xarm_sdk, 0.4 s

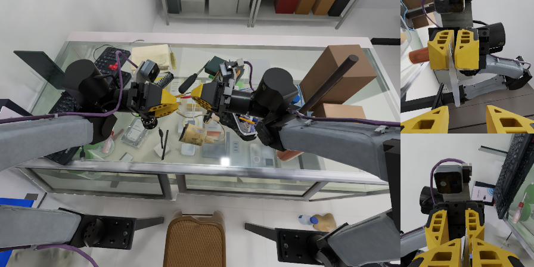R 338 39 230, 16 99 2, 22 -2 -97, 4. L 304 92 238, 0 -100 0, -24 0 97, 27. Camera 67 4 585, 42 4 -91, 6 -100 -2
right.set_servo_cartesian([338.0, 39.3, 229.9, -89.1, -13.0, -9.7])
right.set_gripper_position(40)
left.set_servo_cartesian([304.0, 92.2, 237.9, 90.2, -13.9, 0.2])
left.set_gripper_position(251)

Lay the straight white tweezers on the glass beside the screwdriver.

right.set_servo_cartesian([336.7, 37.5, 238.1, -88.5, -14.3, -10.1])
right.set_gripper_position(0)
left.set_servo_cartesian([308.4, 91.7, 231.9, 90.2, -13.9, 0.5])
left.set_gripper_position(249)
